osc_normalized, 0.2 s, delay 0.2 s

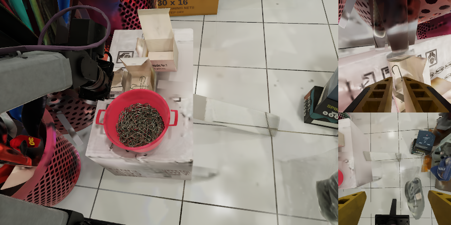R 273 -272 310, 46 1 -89, 1 -100 -1, 94. L 373 275 68, 43 26 -87, 90 -10 42, 14. Camera 65 3 547, 45 14 -88, 15 -99 -8

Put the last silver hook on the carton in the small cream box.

[0.000, 0.000, 0.000, 0.000, 0.000, 0.000, -1.00, -0.138, -0.060, 0.134, 0.119, 0.027, -0.382, 0.69]
